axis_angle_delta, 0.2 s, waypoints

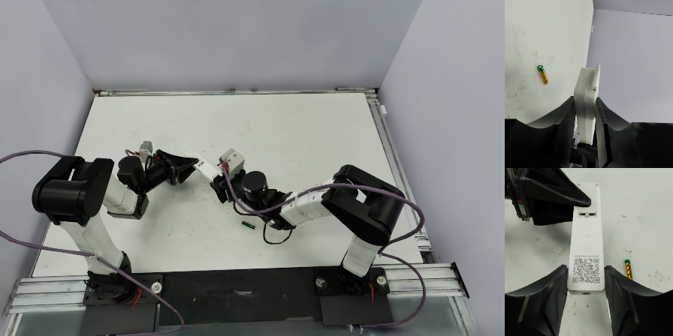R 282 53 107, 69 70 -20, 71 -70 -1, 36. L 347 134 102, 71 -68 -17, 12 -11 99, 22. Camera -185 -26 867, 55 -2 -83, -4 -100 1

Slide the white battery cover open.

right position: 0.1 -0.2 -0.1; rotation: -0.68 -0.41 -0.61 0.9; gripper: 0.0
left position: 0.8 0.6 0.0; rotation: 0.72 -0.40 0.57 1.2; gripper: 1.9
